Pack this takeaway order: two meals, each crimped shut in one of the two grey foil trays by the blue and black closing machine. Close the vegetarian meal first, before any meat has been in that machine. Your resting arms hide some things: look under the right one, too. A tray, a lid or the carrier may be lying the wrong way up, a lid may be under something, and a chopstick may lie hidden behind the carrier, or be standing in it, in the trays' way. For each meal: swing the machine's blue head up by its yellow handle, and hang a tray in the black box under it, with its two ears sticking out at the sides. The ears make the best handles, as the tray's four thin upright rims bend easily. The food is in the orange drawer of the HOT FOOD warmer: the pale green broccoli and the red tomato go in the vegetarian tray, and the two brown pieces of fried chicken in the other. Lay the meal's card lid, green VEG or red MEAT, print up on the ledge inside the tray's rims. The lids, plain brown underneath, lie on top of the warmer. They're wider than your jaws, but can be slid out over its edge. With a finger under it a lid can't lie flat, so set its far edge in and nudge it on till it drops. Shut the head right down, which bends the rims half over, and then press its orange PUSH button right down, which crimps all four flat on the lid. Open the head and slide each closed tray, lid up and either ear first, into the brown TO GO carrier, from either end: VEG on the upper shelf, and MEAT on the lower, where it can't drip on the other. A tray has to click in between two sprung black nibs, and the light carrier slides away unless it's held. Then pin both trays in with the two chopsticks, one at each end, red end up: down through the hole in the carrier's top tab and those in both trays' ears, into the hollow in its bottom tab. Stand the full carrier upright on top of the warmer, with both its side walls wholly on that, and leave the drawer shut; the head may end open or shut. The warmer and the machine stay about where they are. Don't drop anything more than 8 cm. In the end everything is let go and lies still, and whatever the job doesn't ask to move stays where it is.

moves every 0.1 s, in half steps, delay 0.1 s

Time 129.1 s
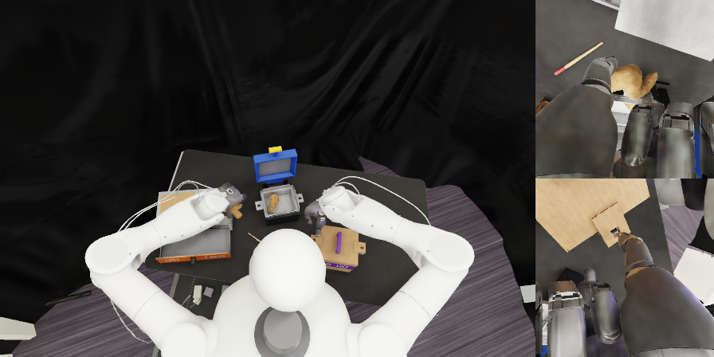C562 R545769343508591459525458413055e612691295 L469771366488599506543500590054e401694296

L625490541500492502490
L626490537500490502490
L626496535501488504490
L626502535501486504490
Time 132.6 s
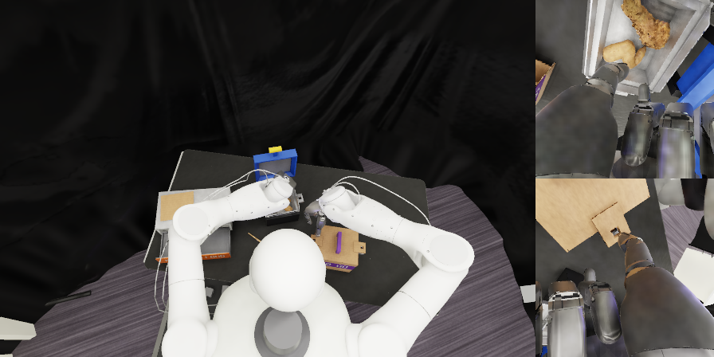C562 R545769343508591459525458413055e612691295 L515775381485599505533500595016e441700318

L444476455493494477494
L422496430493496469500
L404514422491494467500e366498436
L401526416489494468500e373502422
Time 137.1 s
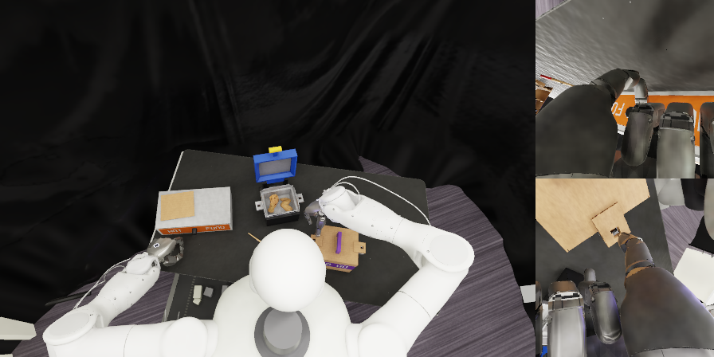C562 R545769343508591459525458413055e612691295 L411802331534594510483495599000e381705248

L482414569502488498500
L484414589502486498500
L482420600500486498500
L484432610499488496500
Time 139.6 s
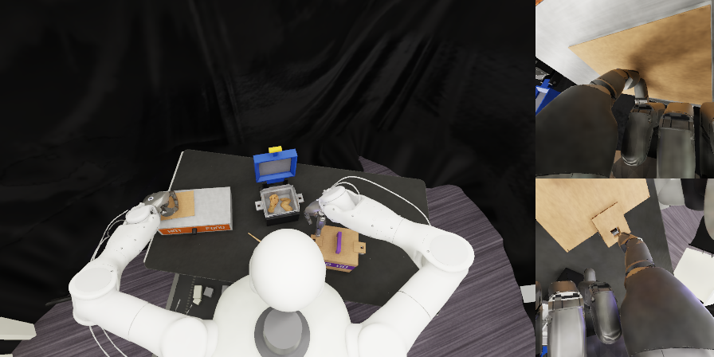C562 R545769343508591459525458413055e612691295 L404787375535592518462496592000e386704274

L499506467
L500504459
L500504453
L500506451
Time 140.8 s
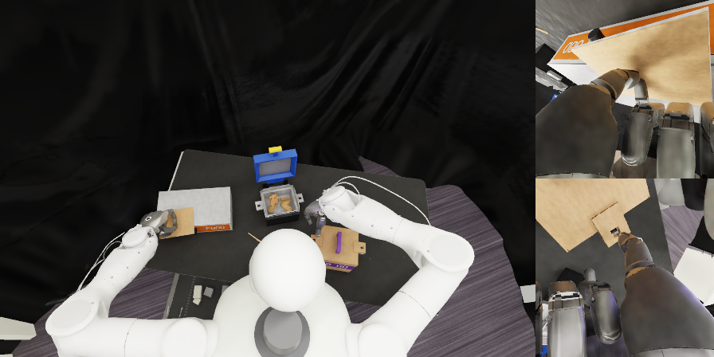C562 R545769343508591459525458413055e612691295 L406787355535592517462497592000e382704255

L497464495496492491526
L498468488492482481526
L498476472488472470518
L499484457486464460500
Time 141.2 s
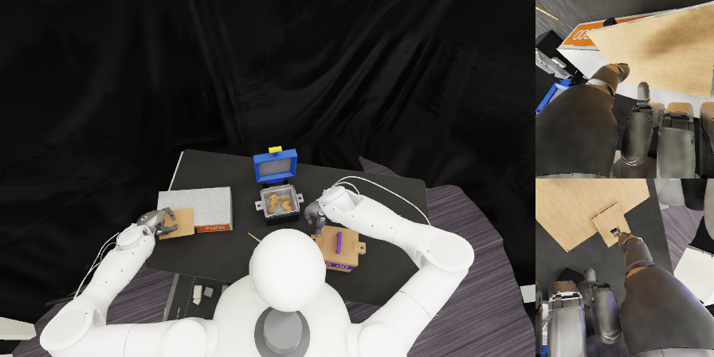C562 R545769343508591459525458413055e612691295 L405780353543589517454506588022e381705249

L497494447485460456500
L498500441482458455500
L496508442482458455500
L496512444482458455500
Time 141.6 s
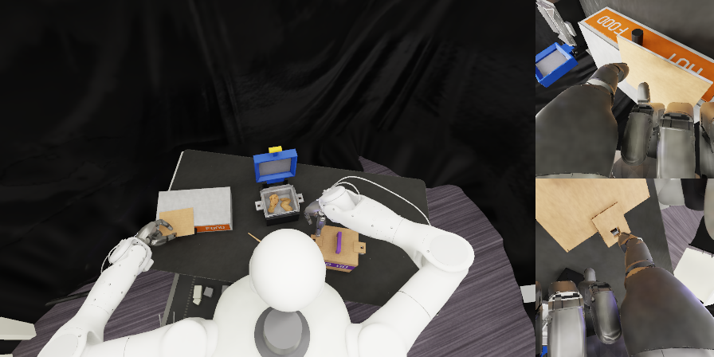C562 R545769343508591459525458413055e612691295 L405779342564573523436534569023e382706237

L496516452482458453500
L493518458482460453500
L490518471482462451500e502492489
L488520482481464449500e497490505
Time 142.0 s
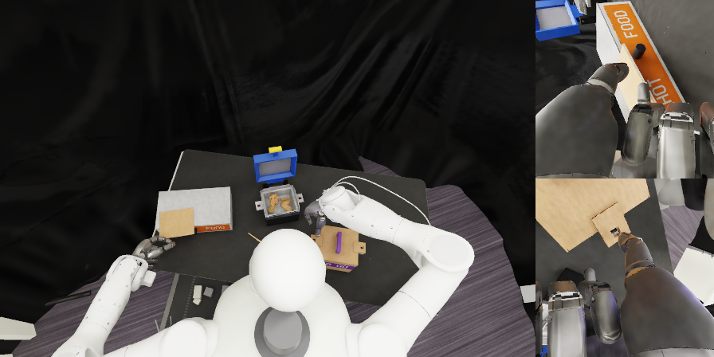C562 R545769343508591459525458413055e612691295 L405782332578551537437565542023e384707228

L487522497483468448500
L485522505483468448500
L486516519483470448500
L485516528483470446500
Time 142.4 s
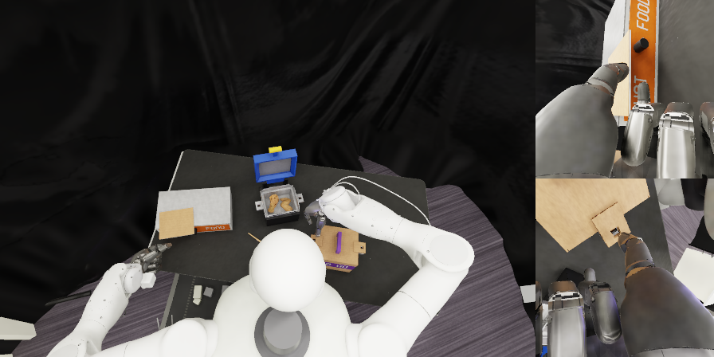C562 R545769343508591459525458413055e612691295 L401787332581522554465592516023e383707235

L493514536485472448500
L500512541486474452500
L509506533489480468500
L515502523492488479500
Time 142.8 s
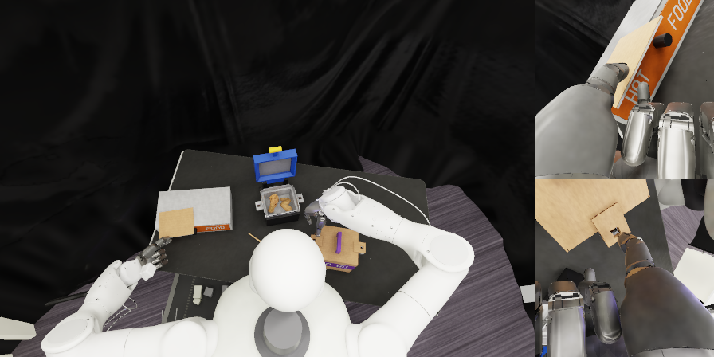C562 R545769343508591459525458413055e612691295 L400789339574503567494600503023e381706245

L509502512496494489500
L503500504
hold
hold
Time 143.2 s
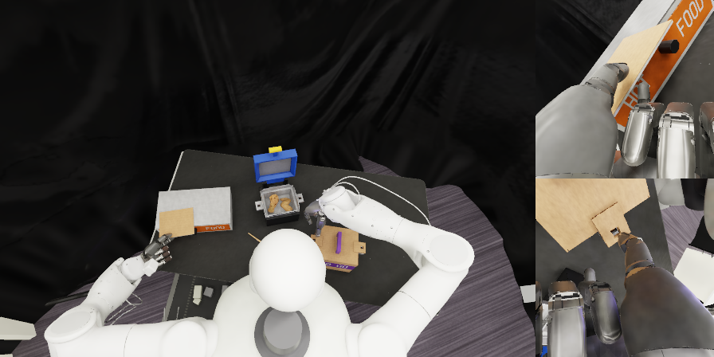C562 R545769343508591459525458413055e612691295 L402790341571499570501600500024e381706249

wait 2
L512500508
L523500514500498500500
L524502517
L521502520
L513500512498500500475
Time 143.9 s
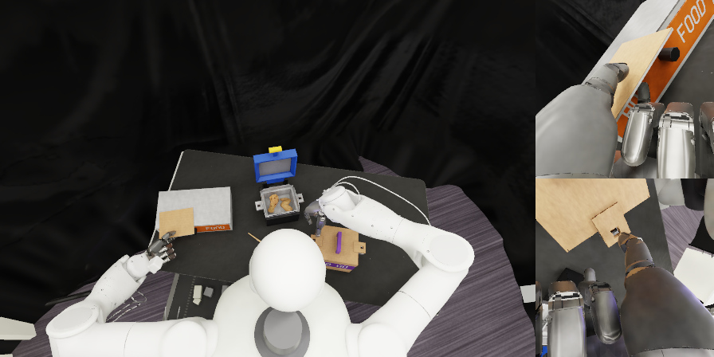C562 R545769343508591459525458413055e612691295 L406789345571499571501600500024e381705252

L502500502498500500475
hold
hold
hold
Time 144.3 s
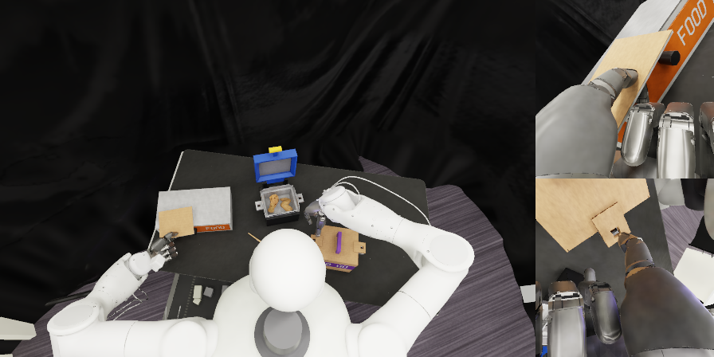C562 R545769343508591459525458413055e612691295 L407789345571500571501600500001e381705252

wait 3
L500486500
L500470500
L500454502502500502500
Re496488503 L500446500505500503500
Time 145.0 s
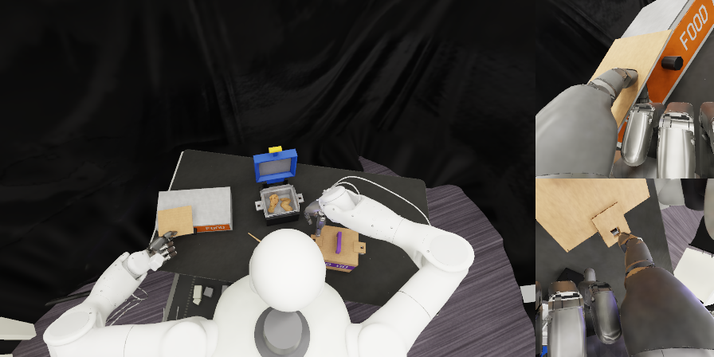C562 R545769343508591459525458413055e612691295 L407785345571500570500600500001e381706247

Re496486503 L510444500519504510500
L520444498531510520500
L538444498543514528500
L553446497550516533500
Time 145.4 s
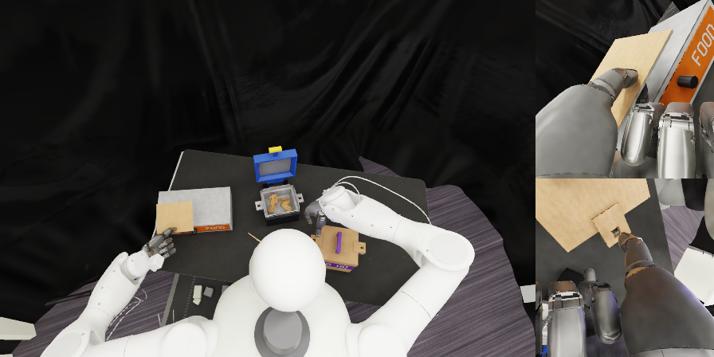C562 R545769343508591459525458413055e612690295 L411773345575497566489598517001e382708237

L565452497550518533500
L571458495550518533500
L576464494550518533500
L579468496550518533500e493486536
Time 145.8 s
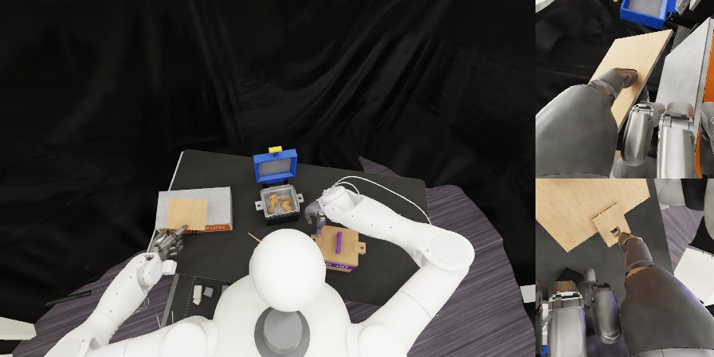C562 R545769343508591459525458413055e612690295 L425764344584494554471579554001e383708236

R500498498493506506470 L579470498550518534500e492484551
R499496496486512511470 L583472497550518534500
R498488492473520520489 L583472497550518533500
R496480489463528528500e503498495 L583472497550520533500
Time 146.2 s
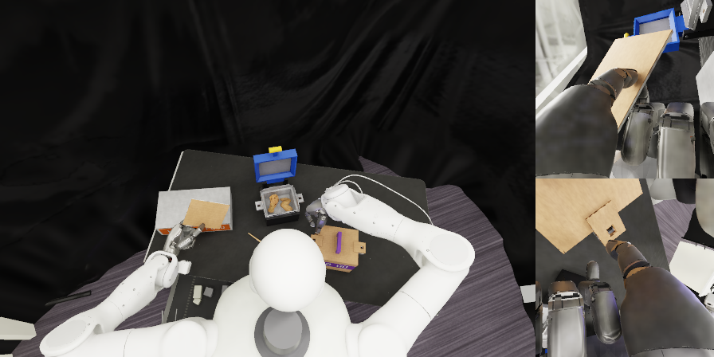C562 R544769342499587451522453415024e612690294 L441757344591500541463544582001e382706246

R493472485459532531500e507498492 L583472497550520533500
R492468483458534533500 L583472497550520533500
R494466481456536534500 L584472499550520534500
R492464479456534534500 L584472499550520534500
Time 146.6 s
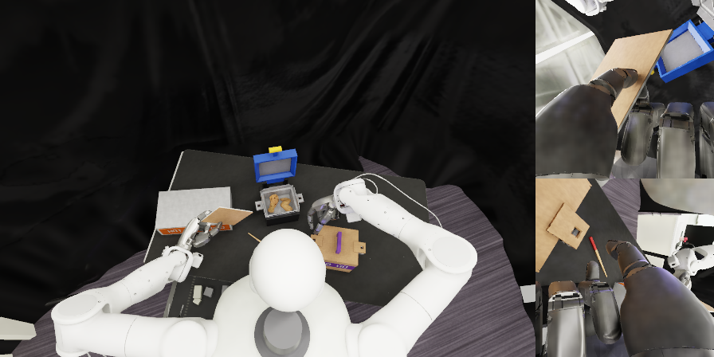C562 R542762339465564432517432428025e614691292 L459751344595511529471501596001e383704261

R492464481456534532500 L582472499550520533500
R494464481455534530500 L580472502550518533500
R494466481455534528500 L582472503550518533500e518502549
R492466481453534528500 L582472501550520533500e520502545
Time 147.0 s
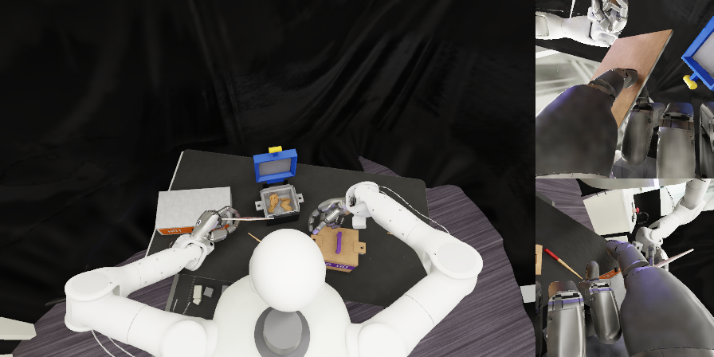C562 R540754335435527429519416450025e618693289 L476745344594525523489459591001e386702274

R491472486453534528500e511498483 L578476500550520533500
R491476486453534528500e511498483 L580472502550520533500
R491480486452532526500 L580472502550518533500
R491486488450532527500 L578472502550518533500e527488541
